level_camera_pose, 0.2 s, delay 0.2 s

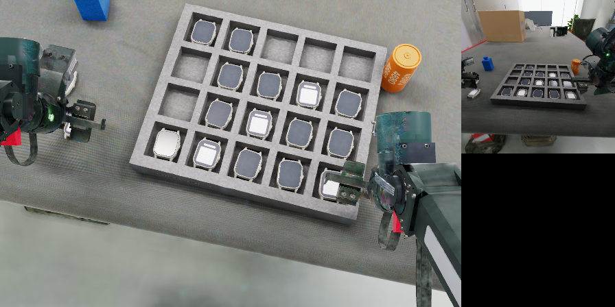R 220 753 220, 8 96 29, -97 0 26, 52. L -259 753 344, 10 92 37, -97 0 24, 50. Camera 803, 0 94 35, 100 0 0
R555688305508596529403500526052 L435688336510592537403500524050

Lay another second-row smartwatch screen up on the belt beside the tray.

R555689306508595529403500525051 L447682336509593534403500525040
